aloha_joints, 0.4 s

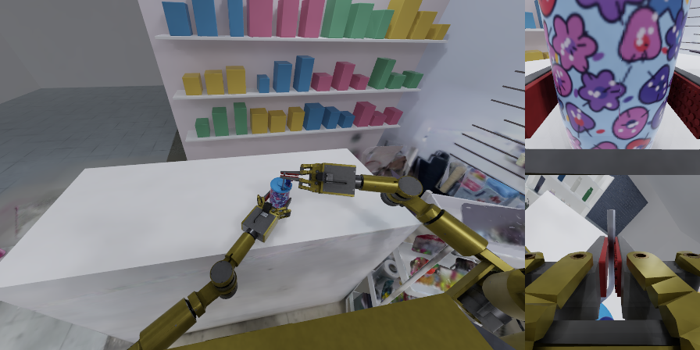R joints -80 53 -113 112 -72 41 -108, 467 -154 1226, 34 94 -6, 71 -21 68, 5. L joints -89 -113 145 -71 99 16 -86, 529 -168 1062, 76 -65 -3, -65 -76 1, 74. Torso joints 321. Base. Head -10 42. Camera 60 -10 1590, 75 -13 -65, -16 -99 2
[-1.550, -1.969, 2.530, -1.246, 1.729, 0.287, -1.500, 0.90, -1.393, 0.925, -1.975, 1.963, -1.259, 0.718, -1.880, 0.06, 0.321, 0.000, 0.000, 0.000, -0.172, 0.729]

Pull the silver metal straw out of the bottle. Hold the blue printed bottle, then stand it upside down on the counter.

[-1.550, -1.969, 2.530, -1.246, 1.729, 0.287, -1.497, 0.41, -1.204, 0.829, -2.019, 2.014, -1.259, 0.690, -1.659, 0.00, 0.321, 0.000, 0.000, 0.000, -0.172, 0.728]
